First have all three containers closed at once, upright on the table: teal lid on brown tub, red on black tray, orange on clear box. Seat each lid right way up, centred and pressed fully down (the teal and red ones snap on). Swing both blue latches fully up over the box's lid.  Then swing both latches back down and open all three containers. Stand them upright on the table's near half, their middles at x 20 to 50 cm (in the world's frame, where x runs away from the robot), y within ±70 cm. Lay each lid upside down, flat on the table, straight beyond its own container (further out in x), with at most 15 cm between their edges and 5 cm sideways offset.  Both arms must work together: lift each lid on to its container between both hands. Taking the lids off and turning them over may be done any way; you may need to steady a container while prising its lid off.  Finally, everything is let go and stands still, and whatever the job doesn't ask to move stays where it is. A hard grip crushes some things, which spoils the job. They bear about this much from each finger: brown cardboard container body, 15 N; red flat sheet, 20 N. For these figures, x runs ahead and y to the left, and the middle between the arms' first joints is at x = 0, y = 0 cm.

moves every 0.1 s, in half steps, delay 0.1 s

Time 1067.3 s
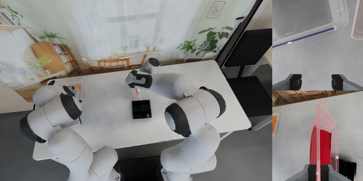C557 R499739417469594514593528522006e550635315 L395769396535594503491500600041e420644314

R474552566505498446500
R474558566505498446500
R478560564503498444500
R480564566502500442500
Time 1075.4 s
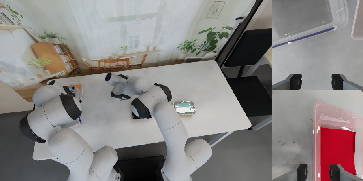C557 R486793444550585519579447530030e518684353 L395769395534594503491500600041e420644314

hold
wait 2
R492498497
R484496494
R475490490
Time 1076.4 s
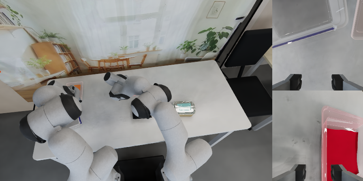C557 R482792443547586518581450531034e518683352 L395769395534594503491500600041e420644314

R496388496487500531500
R501388492487500533500
R501392488487500533500
R501428486490500523500
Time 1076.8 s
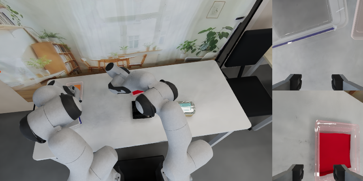C557 R479777443534593513587464533041e524673351 L395769395534594503491500600041e420644314

R501464486495498512500
R499494486
R497510488
R497514492
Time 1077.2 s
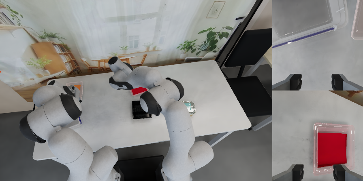C557 R480766443524596510590474534041e529666348 L395769395534594503491500600041e420644314

R496508496
R498504500
hold
hold
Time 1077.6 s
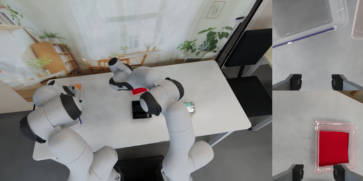C557 R479767441524597509590474535041e529665348 L395769395534594503491500600041e420644314

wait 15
R521498492500504502505 L530500499500502500494
R542490484499504506505 L558502500500502498494
R561484476499506510500 L587502498
R557482469499504508500 L578498499500502498505
R564478458497504510511 L583492496
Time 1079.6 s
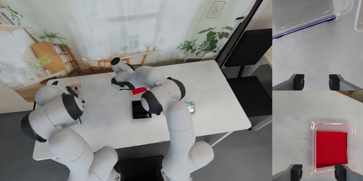C557 R484768442522597510591476532045e531664348 L402771396536593503492500600034e421644314

R567476450497502510511 L585490494500500498500
R574476445497502512506 L593490493
R563478448497500510500 L577490493
R565478446497500510500 L579490494498498500500
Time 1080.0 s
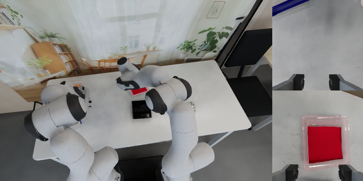C557 R491767441519598509593479529056e536660347 L413771396538592503494499600034e424642314

R568480444497500510500 L583490494498496498500
R574482443497502512500 L593490495
R563482448497500510500 L577492495
R565482448497500510510 L581492496496496500491
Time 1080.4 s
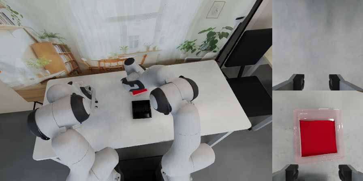C557 R501766437514599508595484527056e541654343 L426771396540592503495499600034e429641314

R567484446497500510510 L585492496496496500491
R572484443497500512507 L595492497496496498500
R561484448497500510500 L579492497498496500506
R565484446499500510500 L581492496498496500500
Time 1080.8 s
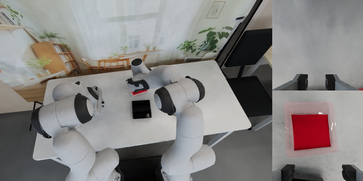C557 R509766434510599507596488525066e545650340 L439772395542591502495500600024e432640315

R565486446499500510500 L583492496498496498500
R572488443499502512500 L593492495
R561488448497500510500 L577490497
R563488448497500510512 L583492498498496500500
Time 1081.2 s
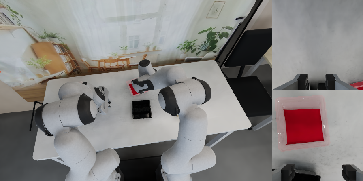C557 R518766430506600506597493523066e549647337 L450772395543590502496499600024e435640315

R565488446499500510512 L587492498498496498500
R570488444499502510507 L595492497
R559488449499500508500 L579492497
R561488448499500510500 L583494498496498498500
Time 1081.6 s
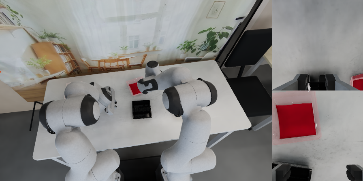C557 R526766427502600506598497521078e553645335 L461772395544590502496499600024e438640316

R561490446499502510500 L586496500
R570492444499502512500 L596498501496498496500
R557492449499500508500 L582500502
R559492449499500508500 L586502502
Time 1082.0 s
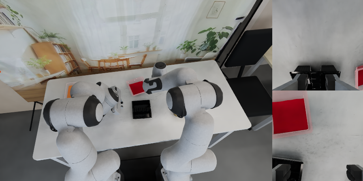C557 R536766424497600505598503518078e557643332 L474771394546589502497500600024e441640316

R559492447499500508500 L590504505498496496500
R566494444499502510500 L600506506496496496500
R555492449499502508500 L586506508496496496500
R559494449499502508500 L591504511497496494500
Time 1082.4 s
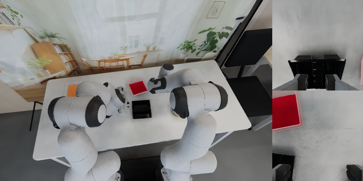C557 R545767420492600504598507516078e560641330 L485771393546589501498499600024e444640318

R559494449501502508500 L595504513497496494500
R565496446501502510500 L605504514497496492500
R555494451501500508500 L591504515497496494500
R557496449499500508500 L595504515497496492500
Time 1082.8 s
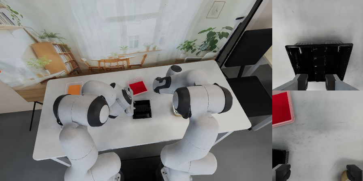C557 R554767417488599503598511514078e562640328 L497772392547588501499500600024e447642320

R557496449499500508500 L599504516497496492500
R561498446499502510500 L609504516497496492500
R551496451499500508500 L593504515497496492500
R553496449499500508500 L597504515497496492500
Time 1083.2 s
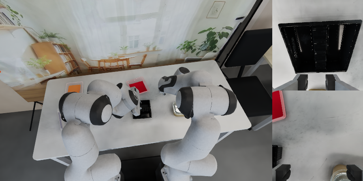C557 R563768414484599503598516512078e565640326 L508772392549587501499499600024e450644323

R553496449497502508500 L601504514497494492500
R559498445497502510500 L611504515497494492500
R549496448497500508500 L595504513497496492500
R551496447495500510500 L599504514497496492500
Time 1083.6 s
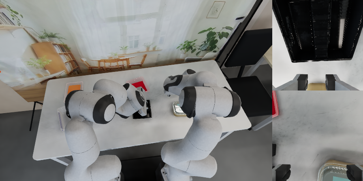C557 R570770411481598504598519509078e568640326 L519772392550586501499499600024e453646326

R553498447495500510500 L601504514497496492500
R560498443495502512500 L611504515497496492500
R549498450495502510500 L595504515497496494500
R551500449495502512500 L597506515497496494500
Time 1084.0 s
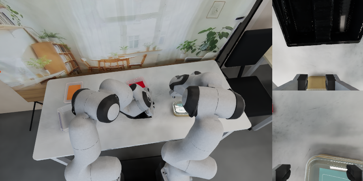C557 R580771407477597503597523507078e571640325 L533773392553585501500499600024e458649329

R551502451495500512500 L599506516497496494500
R557506449495500514500 L607506518497496494500
R546504456497500512500 L591506517496498496500
R548508458497502512500 L595508517498498496500
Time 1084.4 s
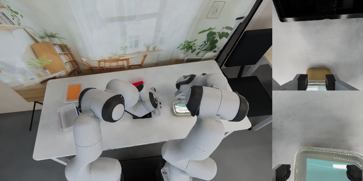C557 R589772403473596502596527505078e574640324 L545773391555584501500500600024e463652332

R550512461497502512500 L599508517498498496500
R554516461495502514500 L605508518
R545514468495500512500 L591508517498498496500
R541516472497500512500 L585508516
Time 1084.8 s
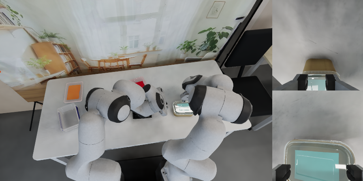C557 R596773399470596502596529503078e577640323 L555773391556583500500500600024e468655333

R532514477497500512500 L575508517498498496500
R526514478497500512500 L567506518
R522512478497500510500 L561506518
R520510480499500510500 L555506517
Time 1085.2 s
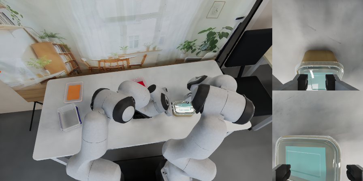C557 R603775396467595501595533500078e580641324 L565774391557582500500499600024e474659334

R514508481499498510500 L549504515498498498500
R512506483499498510500 L545504514
R510506483499498508500 L541502514
R510506483499498508500 L539502514
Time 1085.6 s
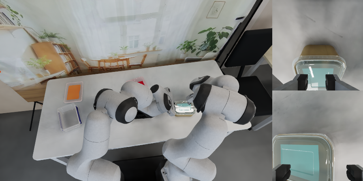C557 R606776395466594501594534500078e582642325 L570774391558581500500499600024e476661335

R510506483497498508500 L539502512
R506504484497498508500 L535502511
R503502486499498508500 L531502511
R499500486499498506500 L525502512
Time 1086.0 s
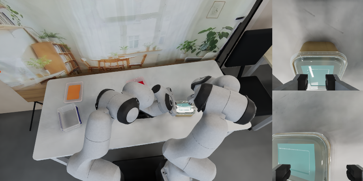C557 R607777394465594500594535499078e583643326 L572774392558581500500499600024e478662335

R497500486499498506500 L521502512
R497498488 L519502512
R497498488 L519500510
R497498488 L517500508
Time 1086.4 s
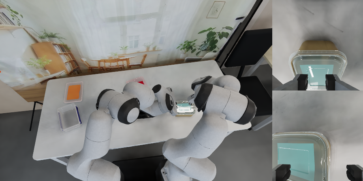C557 R607778394464593500593536500078e583643326 L573774392558581501500499600024e478663335

R499498492 L514500505
R498498496 L508502503
R496498498
R496498498
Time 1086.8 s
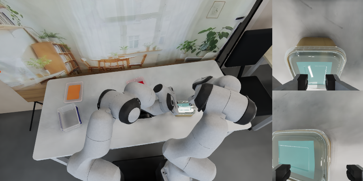C557 R608778393462593500593538500078e583643326 L576774393558581501499500600024e479664336

R498498498 L496498498
R498498498 L496496498
L496496498
L496496498
L496496498
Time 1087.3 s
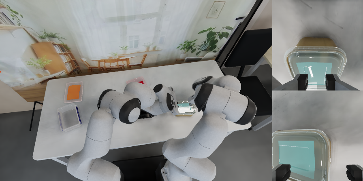C557 R608778393462593500593538500078e583643326 L576775393558581500499500600024e479664336

L496496498
L496496500
L496496500
L496496500
L496496500
L498496498
L498496498
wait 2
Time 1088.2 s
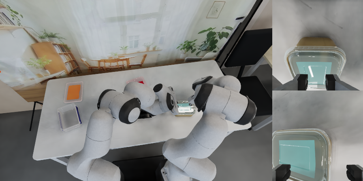C557 R607777393462593500593538500078e583643326 L575774393558581500499500600024e479664336

L498500498
L498502498
L498502498
R498504502 L496510496
R498508502 L496518496
R496512502 L498526498
R496516502 L500530500
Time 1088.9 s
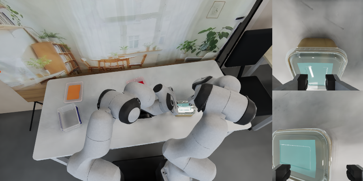C557 R607777393462593500593538500078e583643325 L575775393558581500500501600024e479664336

R496520502 L502536502
R498522504 L504540504
R500526504 L503542506
R499528506 L505544509
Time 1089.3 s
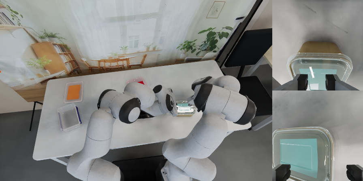C557 R606778392462592499592538500078e583643326 L574778391557582498500502600024e479665336

R499530506 L507542511505498494500
R499530508 L511538511505498494500
R501530508 L513534513505498494500
R501528508 L513534513505498494500
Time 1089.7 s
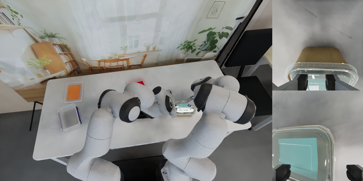C557 R605780391462592499592538499078e583643326 L573781391557582498500503600024e479667338

R501528508 L513540511505498494500
R499528508 L513544511505498494500
R501524510 L513544511504498496500
R501522510 L513544511
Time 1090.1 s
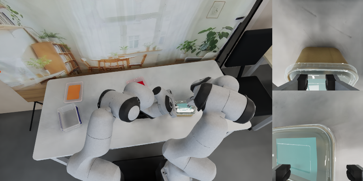C557 R605781391462592499592538499078e583644327 L573781391558582498501502600024e479667338

R501520510 L513544511
R503518510 L513544511
R503518510 L513544511
R501516508 L513544511
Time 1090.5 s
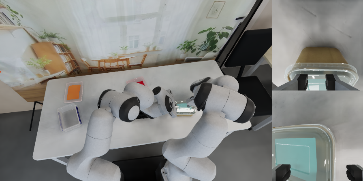C557 R605782391462593499593538500078e584644328 L573781391558582498501502600024e479667338

R501512508 L513544511
R501506508 L513544511
R503502508 L513544511
R503498506 L513544511
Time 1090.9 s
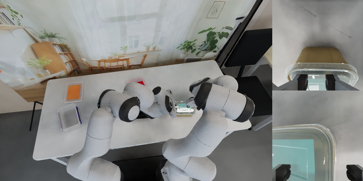C557 R605784392463593499593537500078e584646329 L573781391558582498501502600024e479667338

R504496502 L513544511
L513544511
L513544511
R500498496 L513544511
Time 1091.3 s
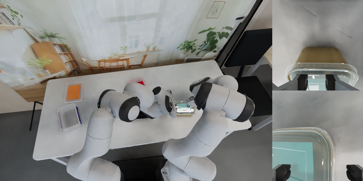C557 R605784393463593500593537500078e585646329 L573781391558582498501502600024e479667338

R498498496 L513544511
R498498498 L513544511
R496498498 L513544511
R496498498 L513544511
R498498496 L513544511
R498498496 L513544511
R498498496 L513544511
R498498496 L513544511
L513544511
L513544511
R494498497 L515550509
R490498497 L519556508
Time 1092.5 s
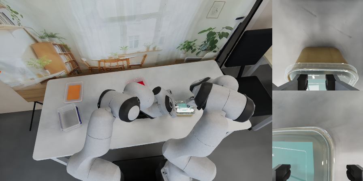C557 R605784393462593500593538500078e585646329 L573781391558582498501502600024e479667338

R484498498 L522562506
R482498500 L526566506
R480496502 L528572505
R480496502 L528576501
R484496502 L526578500
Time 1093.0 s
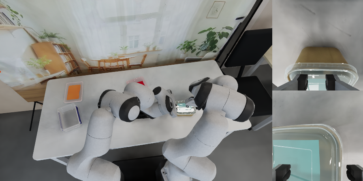C557 R603784392461592499592539501078e585646329 L574781392558581499500501600024e479668339

R484494500 L526584497
R484494502 L527588495
R484494502 L527588495
R484494500 L527588495
R484494500 L527588495
R484494500 L527588495
R484494500 L527588495
R484494500 L527588495
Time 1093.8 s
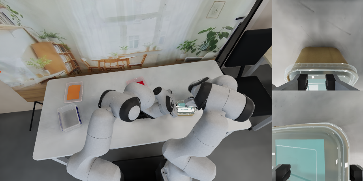C557 R602784393461592499592539500078e584646329 L575782392558581499500501600024e479668339

R484494500 L527588495
R484494500 L527588495
R484494500 L527588495
R484496500 L527588495
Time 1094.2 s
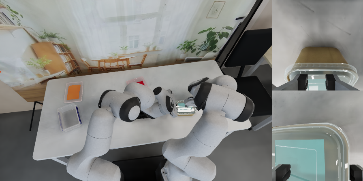C557 R602784393462593500593538500078e584645329 L575782392558581499500501600024e479668339

R484496500 L527588495
R486494503 L529588495
R488490503 L531588493
R489488505 L531588493
R491486507 L533588493
R493484507 L535588491
R495482506498498500500 L535588491
R497482506 L535588491
R498480504 L537588489
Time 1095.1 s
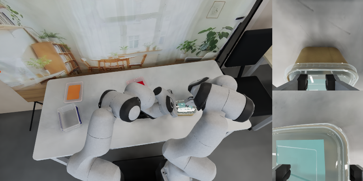C557 R602783393463593501593537501078e584645328 L575781392558581500500500600024e480669339

R498480502 L537588489
R498480502 L537590488
R498480500 L537590488
R498482500 L536590485
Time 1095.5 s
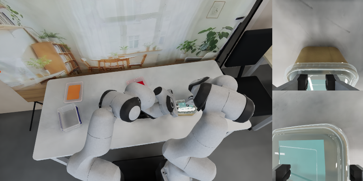C557 R603781394463593502593537501078e583644328 L576781392559581500500500600024e480669339

R498482500 L536590485
R500480498 L538590484
R498482498494498501500 L536590483
R498482500494498501500 L536590483
